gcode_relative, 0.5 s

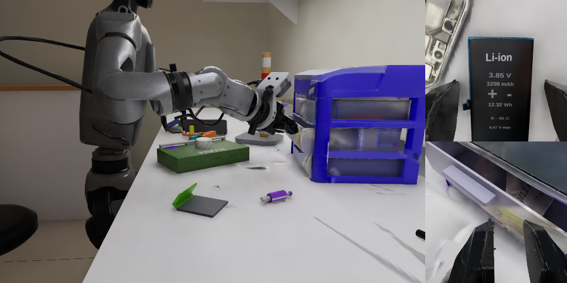R 334 -183 95, 78 47 -42, 51 -86 0, 20. L 111 349 13, 7 -26 -96, -97 -26 1, 61. Camera 85 -795 208, 14 97 -21, 99 -14 0

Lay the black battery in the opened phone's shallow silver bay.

T1 G91 G1 X16.7 Y-3.2 Z-0.1 A0.0 B0.0 C0.0 S19.7
T2 G91 G1 X-0.6 Y0.6 Z-0.3 A0.0 B-0.1 C0.0 S60.1
